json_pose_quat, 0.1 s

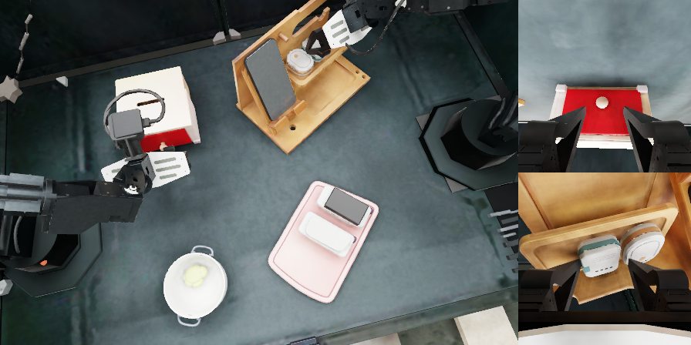R 266 -182 96, 38 50 -78, -48 82 30, 54. L 107 199 64, 67 -4 -74, 3 100 -3, 44. Camera -181 22 665, 32 -3 -95, -22 -97 -5
{"right": {"position": [0.266, -0.182, 0.096], "rotation": [0.253, -0.202, 0.921, 0.216], "gripper": 0.054}, "left": {"position": [0.107, 0.199, 0.064], "rotation": [0.362, 0.010, 0.932, -0.018], "gripper": 0.044}}

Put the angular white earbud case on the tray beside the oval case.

{"right": {"position": [0.264, -0.174, 0.101], "rotation": [0.259, -0.211, 0.917, 0.219], "gripper": 0.055}, "left": {"position": [0.107, 0.198, 0.065], "rotation": [0.362, 0.010, 0.932, -0.019], "gripper": 0.045}}
